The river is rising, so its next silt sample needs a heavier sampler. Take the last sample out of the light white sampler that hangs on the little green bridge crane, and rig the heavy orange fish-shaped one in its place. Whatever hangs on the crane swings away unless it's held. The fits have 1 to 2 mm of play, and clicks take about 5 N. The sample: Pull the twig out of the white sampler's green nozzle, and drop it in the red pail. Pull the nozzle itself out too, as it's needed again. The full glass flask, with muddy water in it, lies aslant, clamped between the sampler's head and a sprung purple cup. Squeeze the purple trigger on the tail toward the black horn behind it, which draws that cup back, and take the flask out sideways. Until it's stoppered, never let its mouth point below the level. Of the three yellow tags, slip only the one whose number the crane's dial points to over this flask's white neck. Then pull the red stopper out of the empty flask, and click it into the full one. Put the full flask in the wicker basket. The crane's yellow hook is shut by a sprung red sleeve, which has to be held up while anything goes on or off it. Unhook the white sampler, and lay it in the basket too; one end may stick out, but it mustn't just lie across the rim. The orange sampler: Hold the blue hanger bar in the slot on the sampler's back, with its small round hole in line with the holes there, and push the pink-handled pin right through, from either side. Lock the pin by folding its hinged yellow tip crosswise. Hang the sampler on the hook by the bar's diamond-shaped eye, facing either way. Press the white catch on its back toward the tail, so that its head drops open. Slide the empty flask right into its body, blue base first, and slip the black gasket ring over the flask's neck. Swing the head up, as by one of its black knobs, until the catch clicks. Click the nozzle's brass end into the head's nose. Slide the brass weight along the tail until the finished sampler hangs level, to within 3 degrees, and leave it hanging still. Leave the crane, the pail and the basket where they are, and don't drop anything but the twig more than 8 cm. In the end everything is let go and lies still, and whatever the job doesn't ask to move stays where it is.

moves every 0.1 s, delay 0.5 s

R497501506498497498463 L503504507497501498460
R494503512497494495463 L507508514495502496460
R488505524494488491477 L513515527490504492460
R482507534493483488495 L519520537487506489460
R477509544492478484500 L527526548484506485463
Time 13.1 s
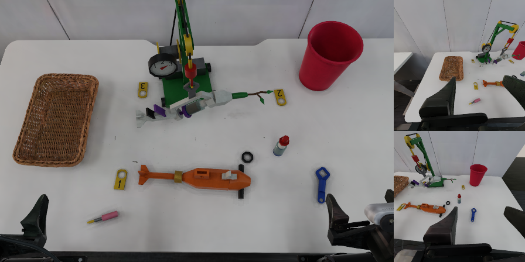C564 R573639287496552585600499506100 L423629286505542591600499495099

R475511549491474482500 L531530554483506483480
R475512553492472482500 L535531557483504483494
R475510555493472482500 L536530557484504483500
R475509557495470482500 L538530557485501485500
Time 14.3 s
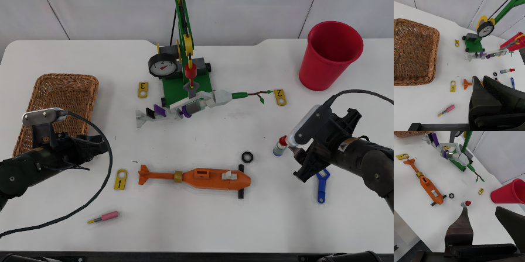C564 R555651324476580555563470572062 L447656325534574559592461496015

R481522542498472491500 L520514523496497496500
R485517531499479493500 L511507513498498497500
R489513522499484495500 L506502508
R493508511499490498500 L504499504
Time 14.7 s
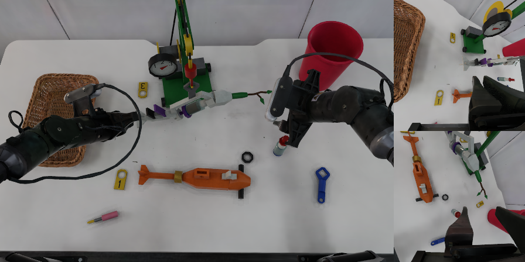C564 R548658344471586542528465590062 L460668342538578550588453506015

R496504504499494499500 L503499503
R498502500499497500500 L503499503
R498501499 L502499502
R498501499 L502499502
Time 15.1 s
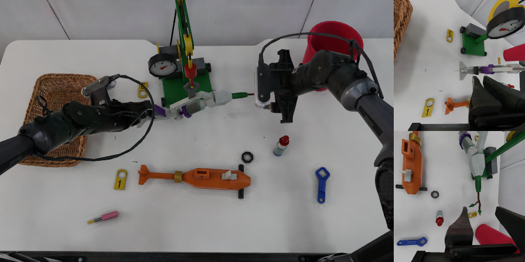C564 R543665358469590532497465594062 L465673348539579548586450511015

hold
hold
hold
hold
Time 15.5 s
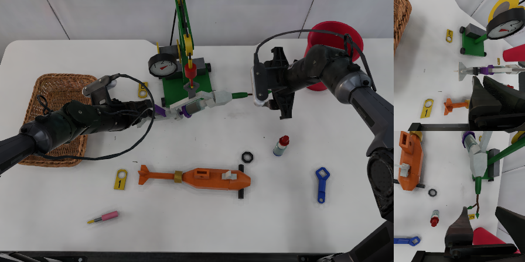C564 R542667360469590530491465593062 L465673349540578548586450512015

hold
R497505503500499500462 L502505504
R495511507500499501462 L504509507500500501500
R493515508499498501477 L505512509
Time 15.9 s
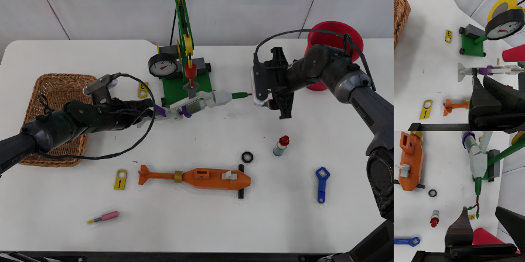C564 R541667360468590530491466593062 L466672349540578548585449511015

R492516510500498502495 L506512509
R493514510 L505511509
R493512510 L505511508
R494511509 L505510507
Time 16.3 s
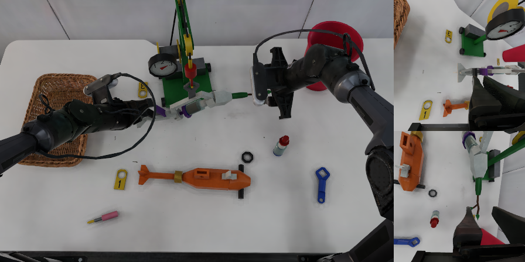C564 R541667361468590529490466594048 L466673349540578548585449511015

R494510509 L505509506
R497506507 L503505504
R498502505 L502502502
R499499504
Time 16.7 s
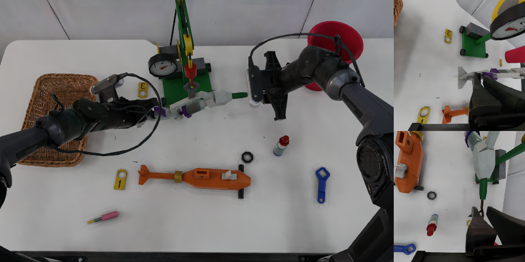C564 R539674362466590526488469594024 L468678353539579548586450512015

R500499504
R500499504
R500499504
R500499503
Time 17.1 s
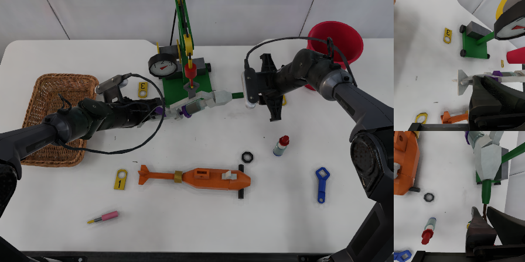C564 R537677364465590526488468594024 L469680354539579548586450512015

hold
hold
hold
hold
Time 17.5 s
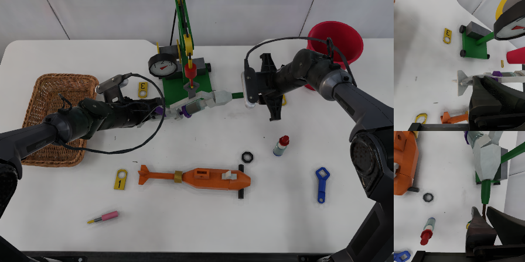C564 R537677364465590527489468594024 L470680355539578548586450512015

R500500500500500500476 L500500500500500500485
R500500500500500500476 L500500500500500500485
R500500500500500500490 L500500500500500500495
R500500500500500500494 L500500500500500500495
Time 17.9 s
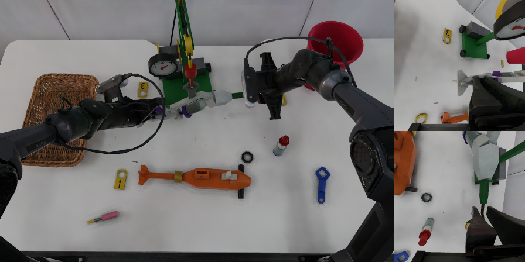C564 R537677365466590528489467594024 L470680355539578548586450511015

R500500500500500500494 L500500500500500500495
R500500499500500500494
hold
hold
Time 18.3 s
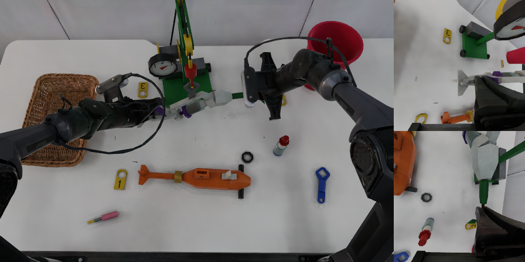C564 R537677365466590528489467594007 L470680355539578548586450511006

R505501500
R510501501
R516502502
R521503502
R524504502
R524504502
R514504499
R508504497
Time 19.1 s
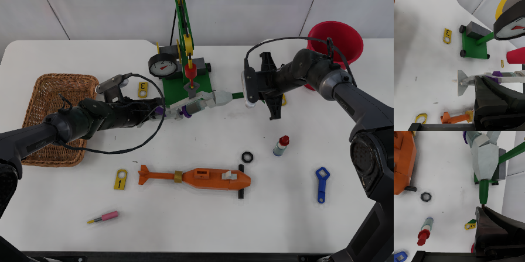C564 R537677365465589528487466593007 L470680355539578548586450511006

R511496498500502498494
R516489499503503497494
R530478503507506494494
R542468507511508492494
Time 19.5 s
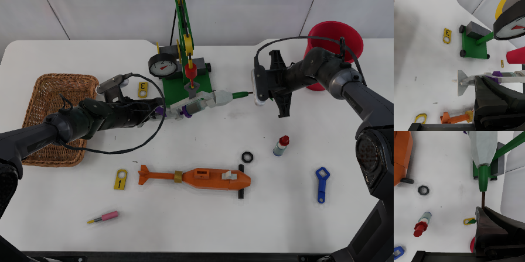C564 R543677367466589530488464593007 L470680355539578548586450511006

R556462518515511489494
R565460526517513487494
R569466534517514485494
R571470541517514485494
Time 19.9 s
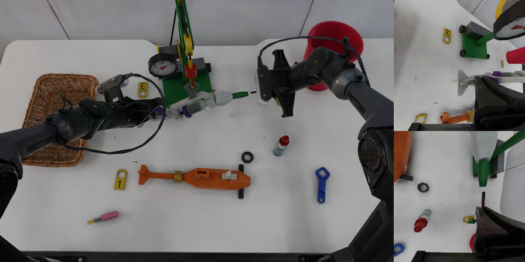C564 R546676367467589531489463592007 L470680355539578548586450511006

R570478547516513486494
R568488550514512487494
R559498548511509488494
R551502545509508490494
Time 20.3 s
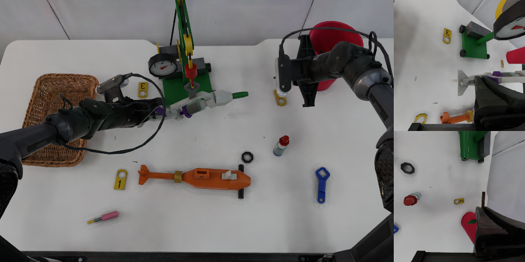C564 R562665373481586548493450587007 L470680355539578548586450511006

R538502535507506492494
R529501527505505495494
R518499515503503497494
R512497507502502498494
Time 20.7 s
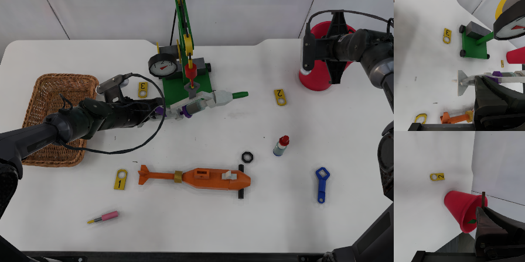C564 R581659387499578562496438578007 L470680355539578548586450511006

R508497502
R508497501
R507497501
R507497501
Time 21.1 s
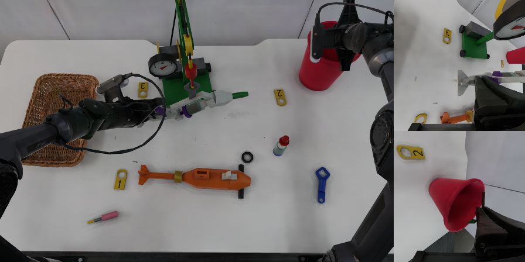C564 R593661400510573568494432573007 L470680355539578548586450511006

R506497501
R504498500
hold
hold
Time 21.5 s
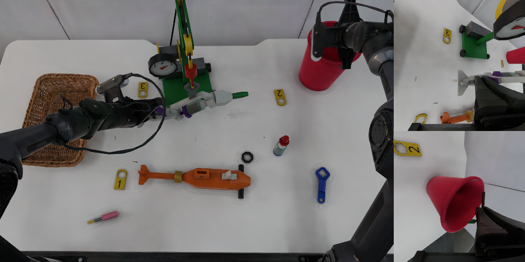C564 R594661402511572568494432573007 L470680355539578548586450511006

hold
hold
R500500500500500500540
R500500500500500500540
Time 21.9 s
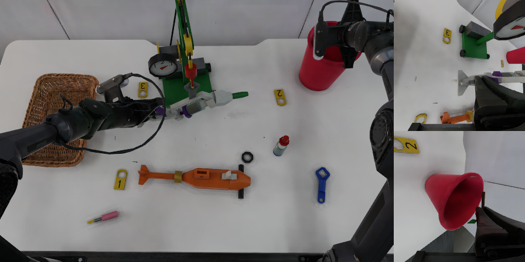C564 R596660402512571569494431572007 L470680355539578548586450511006

R500500500500500500540
R500500500500500500525
R500500500500500500511
hold
hold
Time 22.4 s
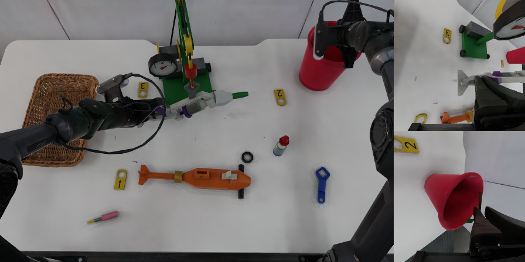C564 R596660402512571569494431572027 L470680355539578548586450511006

hold
hold
hold
hold
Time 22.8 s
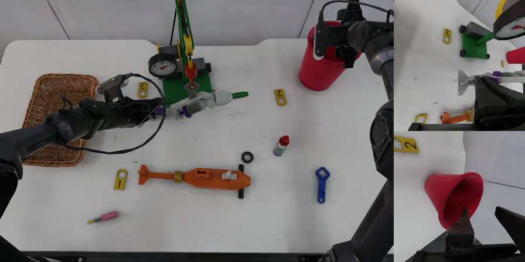C564 R596660402512571569494431572061 L470680355539578548586450511006

R492500495498499502500
R485499491497498503500
R469497481493496505500
R457495473491494507500
R440499466488491510500
R431504461487490511500
R427510458485489512500
R426513457485489512500
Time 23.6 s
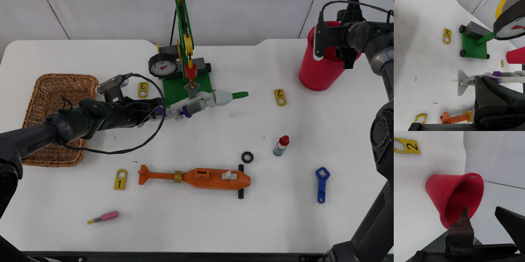C564 R596660401512572569495431572061 L470680355539578548586450511006

R427514456485489513500
R427514455485489513500
R428513454486489513500
R429512453486489512500
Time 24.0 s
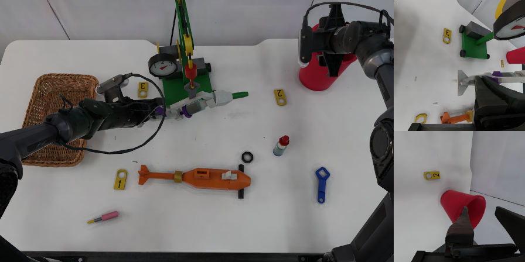C564 R578660391499580560496440580061 L470680355539578548586450511006

R436510457487490511500
R442509460488490510500
R456506468490492508500
R466504474492494506500
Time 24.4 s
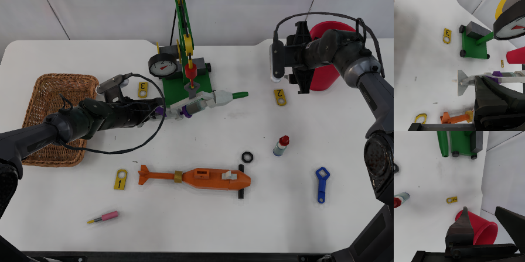C564 R556664378482587547494452587061 L470680355539578548586450511006

R479501482495496504500
R488500488497497502500
R493500491497497501500
R494499492498498501500
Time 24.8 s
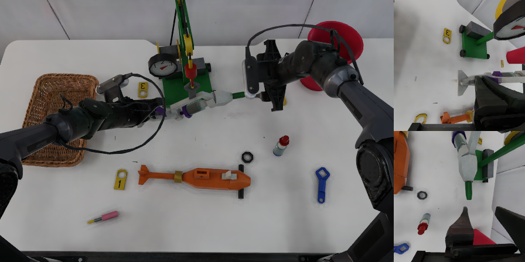C564 R536667366469589534491462592061 L470680355539578548586450511006

R494499492498498501500
R494499492498498501500
R495499493498498501500
R497500495
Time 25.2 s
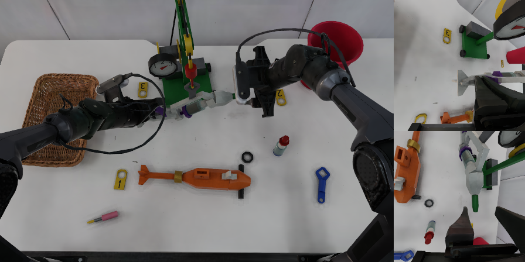C564 R531668363465589530490465593061 L470680355539578548586450511006

R498500497
hold
hold
hold
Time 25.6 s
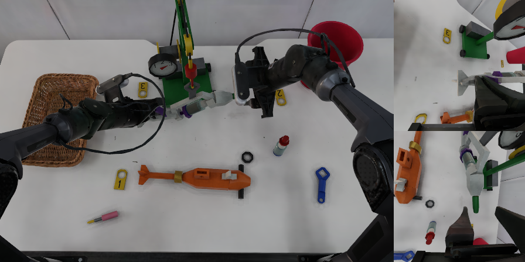C564 R530668362464589529489465593061 L470680355539578548586450511006

hold
R499506502500499499471
R497511505500498499471
R496514506500498499484
R496517508
R495514510
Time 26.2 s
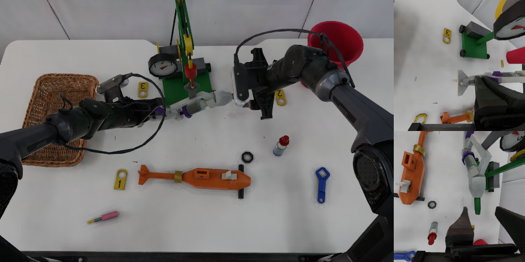C564 R530668361464589527489467594061 L470680355539578548586450511006

R495513511
R496508509
R498504508
R499501507
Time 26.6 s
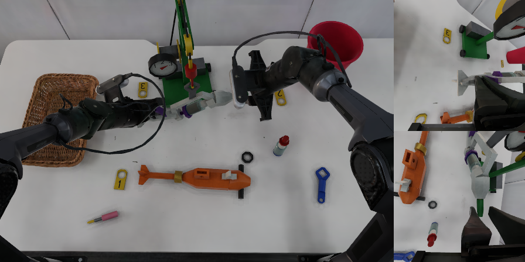C564 R529671360464590525486468594033 L470680355539578548586450511006

R499501507
R499502507
R499501506
R500500504
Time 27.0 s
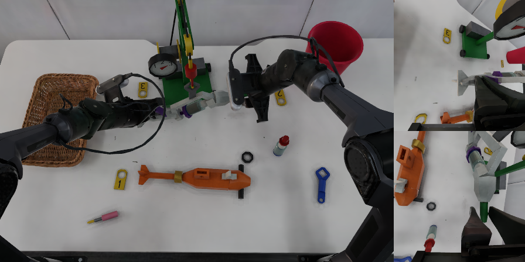C564 R528674361464590525486468594033 L470680355539578548586450511006

hold
hold
hold
R500501500500500499467
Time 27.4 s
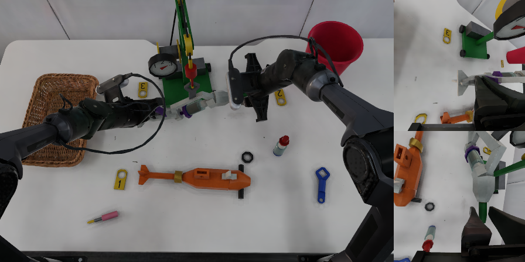C564 R528674362464590526486467594033 L470680355539578548586450511006

R500501500500500499467
R500500500501500499483
R502500500501500499486
R501500500500500500486
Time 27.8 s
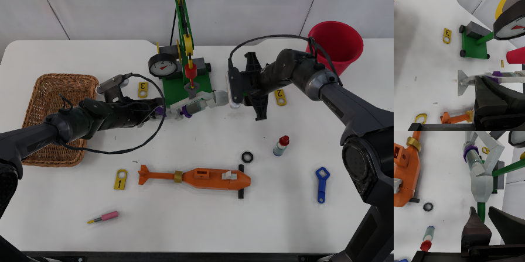C564 R527674363464589526486467593033 L470680355539578548586450511006

R502500500500500500486
hold
hold
R506501501500501499490 L497501501500499501495
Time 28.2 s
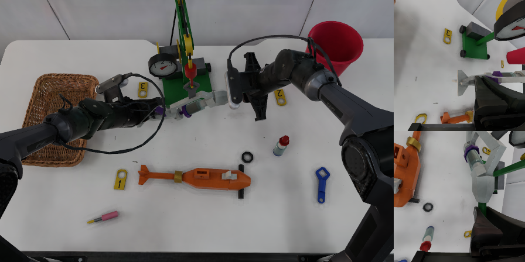C564 R527675363464589526486467593015 L470680355539578548586450512006

R510501503501502498490 L493501502
R515502504501502498490 L492502503500498501495
R519503505501502497490 L491502503501498502495
R522502505501502498490 L494501502
R525502504500501499490 L497501501500499501495
R520501501 L501501499500500500495
R511500498499498501490 L504500498500501499495
R504499496498498502490 L504500498
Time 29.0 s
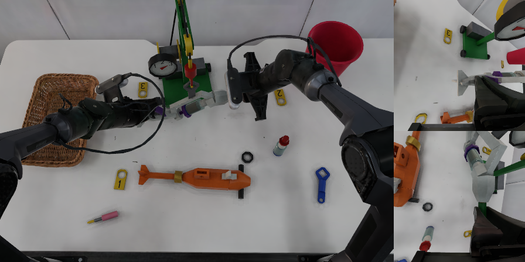C564 R527675363464589527486466593015 L469680355539579548586450512006

R501499495498499502490 L502501498
R500500495 L502501499
R499500495 L502501499
R499499495
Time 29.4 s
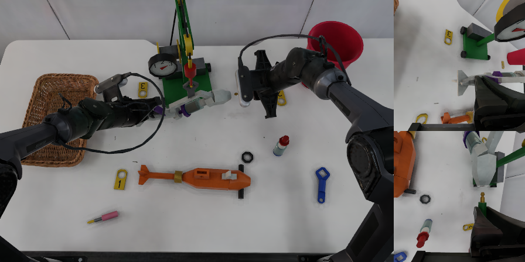C564 R535675365467590529486465593015 L469680355538578549586451512006

R499499494
R500499496
R500499497
hold
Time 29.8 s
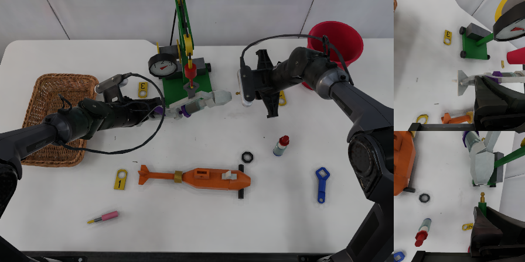C564 R535675366466589529486464592015 L469680355538578549586451511006

hold
hold
hold
hold
